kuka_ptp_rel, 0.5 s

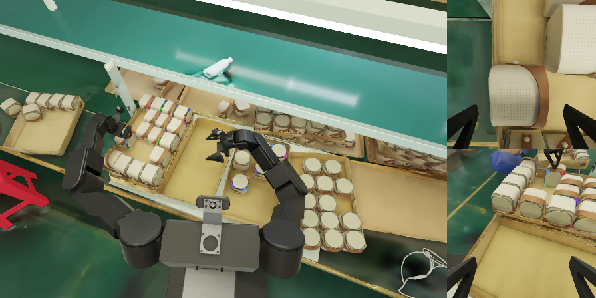R joints -49 16 44 -81 -67 50 58, 437 59 301, -7 87 -48, 100 7 0, 99. L joints 62 -53 -56 47 69 -26 -69, 551 508 218, 28 -8 -96, -27 -96 0, 91. Camera -130 -40 1279, 50 3 -86, 6 -100 0

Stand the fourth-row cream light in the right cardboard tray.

R: PTP_REL {A1 -0.21, A2 -0.14, A3 0.04, A4 0.40, A5 0.00, A6 0.26, A7 -0.06}
R: GRIP(99.7)
L: PTP_REL {A1 0.21, A2 0.01, A3 -0.36, A4 -0.26, A5 0.33, A6 -0.31, A7 -0.18}
L: GRIP(92.9)
